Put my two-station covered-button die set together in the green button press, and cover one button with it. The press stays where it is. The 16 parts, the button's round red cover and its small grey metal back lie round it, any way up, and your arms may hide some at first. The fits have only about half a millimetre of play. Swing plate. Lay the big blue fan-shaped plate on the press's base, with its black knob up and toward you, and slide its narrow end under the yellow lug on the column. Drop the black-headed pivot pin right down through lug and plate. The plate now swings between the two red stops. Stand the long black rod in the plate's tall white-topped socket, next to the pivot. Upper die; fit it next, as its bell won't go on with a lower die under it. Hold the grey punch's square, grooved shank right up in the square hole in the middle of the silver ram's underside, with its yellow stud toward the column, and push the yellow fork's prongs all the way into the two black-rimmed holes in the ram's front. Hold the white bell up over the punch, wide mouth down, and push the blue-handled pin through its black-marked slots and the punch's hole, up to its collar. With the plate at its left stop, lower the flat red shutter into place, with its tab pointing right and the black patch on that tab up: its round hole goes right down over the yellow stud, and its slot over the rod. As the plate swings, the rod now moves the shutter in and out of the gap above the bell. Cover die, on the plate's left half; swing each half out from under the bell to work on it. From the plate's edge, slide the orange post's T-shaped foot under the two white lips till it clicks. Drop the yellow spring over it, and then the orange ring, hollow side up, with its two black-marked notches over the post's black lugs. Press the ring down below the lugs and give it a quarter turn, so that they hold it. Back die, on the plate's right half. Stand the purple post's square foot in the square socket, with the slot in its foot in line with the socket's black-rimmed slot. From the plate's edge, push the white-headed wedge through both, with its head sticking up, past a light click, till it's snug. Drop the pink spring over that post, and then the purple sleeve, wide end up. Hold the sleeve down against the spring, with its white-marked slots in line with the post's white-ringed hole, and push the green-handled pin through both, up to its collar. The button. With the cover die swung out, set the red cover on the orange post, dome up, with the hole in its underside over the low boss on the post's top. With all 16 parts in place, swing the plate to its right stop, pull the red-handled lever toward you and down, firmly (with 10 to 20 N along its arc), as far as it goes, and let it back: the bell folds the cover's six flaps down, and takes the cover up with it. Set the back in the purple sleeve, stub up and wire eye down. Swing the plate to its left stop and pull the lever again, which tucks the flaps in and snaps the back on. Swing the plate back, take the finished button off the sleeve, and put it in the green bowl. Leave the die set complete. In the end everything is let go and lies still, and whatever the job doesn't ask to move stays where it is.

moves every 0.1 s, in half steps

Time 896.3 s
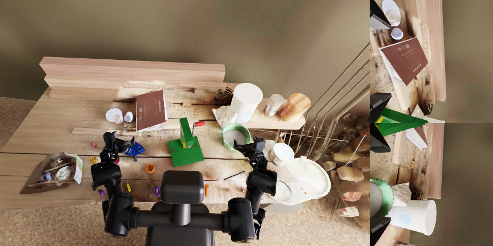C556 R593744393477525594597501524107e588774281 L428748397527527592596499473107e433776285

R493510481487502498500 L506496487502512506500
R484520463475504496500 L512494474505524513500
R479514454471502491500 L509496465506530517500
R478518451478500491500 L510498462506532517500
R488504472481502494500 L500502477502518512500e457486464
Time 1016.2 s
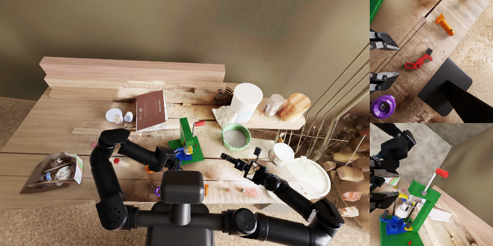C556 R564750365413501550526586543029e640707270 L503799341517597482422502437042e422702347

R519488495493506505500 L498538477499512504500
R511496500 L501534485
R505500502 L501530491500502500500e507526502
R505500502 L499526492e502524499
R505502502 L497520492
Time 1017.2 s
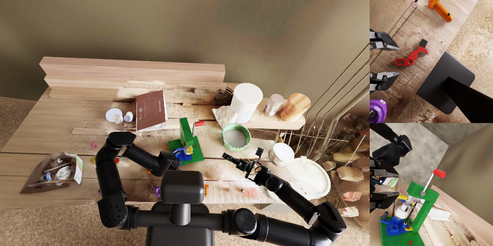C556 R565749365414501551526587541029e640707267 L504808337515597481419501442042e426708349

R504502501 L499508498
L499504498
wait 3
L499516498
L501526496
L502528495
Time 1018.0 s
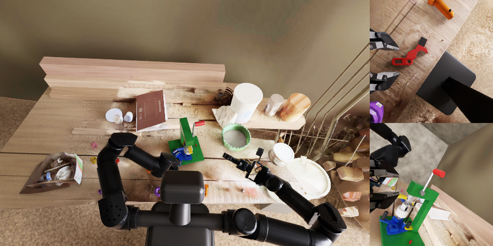C556 R565749365414501552526587541029e640707267 L504812336515597481419501442042e427710349

L501516497
L501514497
L502514499
L501516497
L502514499
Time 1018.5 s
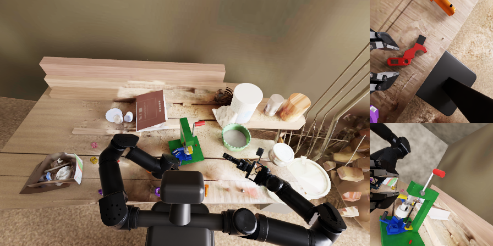C556 R565749365414501552526587541029e640707267 L505815336515597481419501442042e429713349

L501514497
L501514497
L499510498
L500504500501500502464
L501502502501500502464
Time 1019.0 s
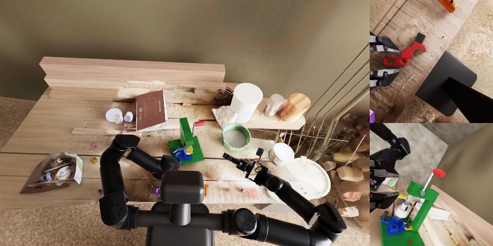C556 R565749365414501552526587541029e640707267 L505818335514597481419501442024e430714349

L501500502500500500475
L499500503500498500491
L498500501500498500490
L500500500500500500490
hold
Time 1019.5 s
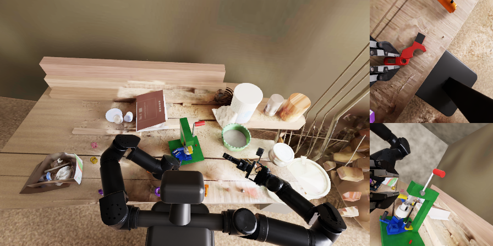C556 R565749365414501552526587541029e640707268 L505818335514597481419501442017e430714349

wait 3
R484500510 L501472504
R470500517 L502442506
R462500518 L515428522507498495490
R465498515 L524430536510498492490
R471498513 L526440535510498492490
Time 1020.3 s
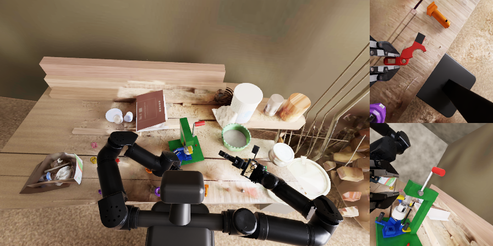C556 R560749369415502552527587541029e640707273 L508805339516597484419504441017e428707349

R481498507 L527442539510498492490
R490500502 L530442540512498491490
L532440546512498491490e493484498
L531440544512498491490e493486498
L532440546512498491490
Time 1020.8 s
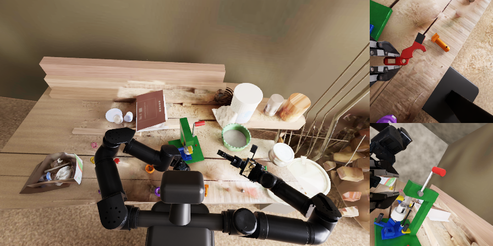C556 R558749370415501552526587541029e640707275 L515791348523597493420515441017e427702349

L532440546512498491490
L532440546512498491490
L533440543512498491490
L533440543512498491490
L531440544512498491490
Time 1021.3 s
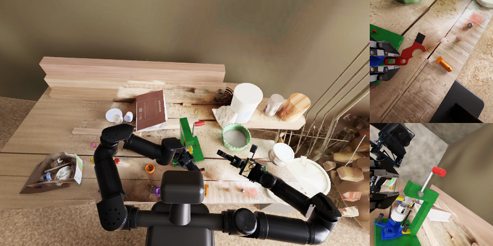C556 R558749370414501552526587541029e640707275 L522777359529595503423526442017e428696349

L531440544512498491490e502490499
L531440544511498490490e502492499
L533440543511498490490
L530442542512498491490
L529446538512500491490
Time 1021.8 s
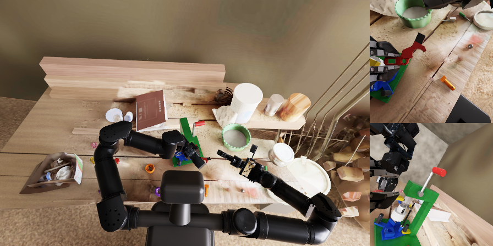C556 R558749370414501552526587541029e640707275 L530764369536592513426537444017e430693349

L520462527509500495490
L515468522507498495490
L514470521505498496490
L514472521505498496490
L512478515
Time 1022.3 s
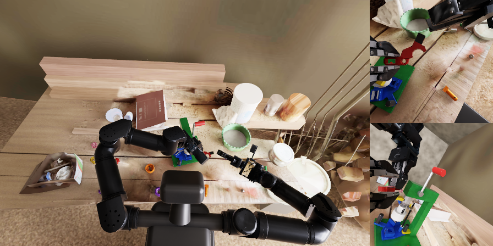C556 R558749370414501552526587541029e640707275 L533757374539590517428542445017e431691350

L509482512503500497490e501504502
L509484512e500506500
L505488509503500497490
L505488509
L507488508
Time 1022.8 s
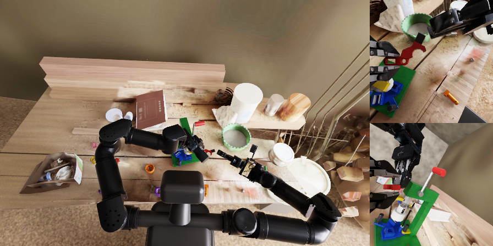C556 R558749370414501552526587541029e640707275 L535754376541589519428544446017e432691350

L506486511504498499490
L504488505
L503492501
L503496501
L503496501
L503496501
L501496502
L501496502
L501496502
L501496502
L501496502
hold
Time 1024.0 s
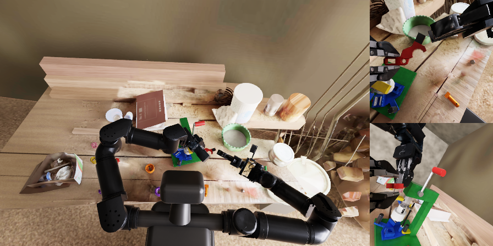C556 R558749370414501552526587541029e640707275 L535753377541589520429545446017e432691350

hold
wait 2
R489500506
R479502512
R474504511
R485504505
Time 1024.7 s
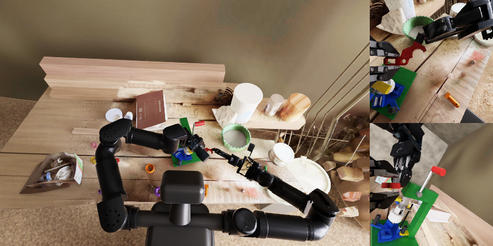C556 R555749372415501552526587541029e640707279 L535753377541589520429545446017e432691350

R489504504
R489504506
R487504505499498503500
R487504505
R488504507
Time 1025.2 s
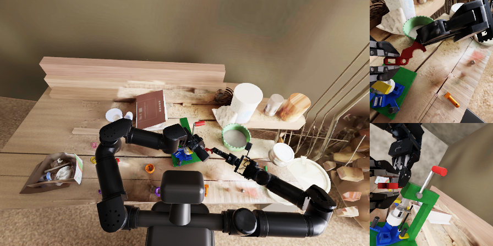C556 R551749373414500551525588541029e640707282 L535753377541589520429545446017e432691350

R490504508
R495504504500500500472
R498504501500500500472
R502504499499500498482
R499500498500500500489
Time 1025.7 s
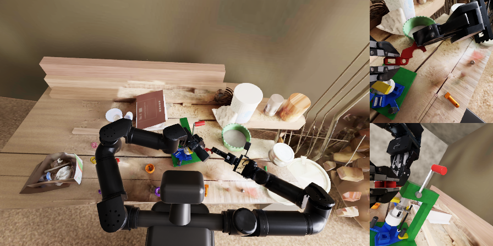C556 R550750374414501551525588541013e640707284 L535753377541589520429545446017e432690350

R499500498500500500489
R499500498500500500489
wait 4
L500500500500500500514
L500500500500500500513
L500500500500500500510
